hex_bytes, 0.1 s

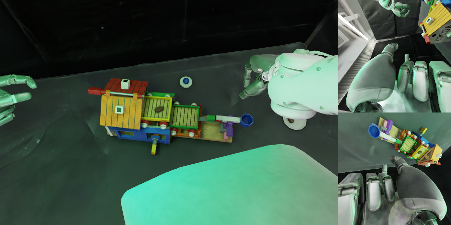R 197 578 331, -14 99 -3, -40 -9 -91, 22, tips -45 -79 197, -43 -107 196, -25 -78 97, -5 -81 92, 14 -86 82. L -304 487 270, 98 13 16, -20 56 81, 39, tips -49 71 197, -48 118 197, -27 76 99, -5 78 94, 13 84 84. Camera 799, 0 91 42, 100 0 0

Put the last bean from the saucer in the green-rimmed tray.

8E47149107E87A9956BD980080080080080080080080080080080080080080080080080080080080080093C800800800800800800800800800800800800800800800
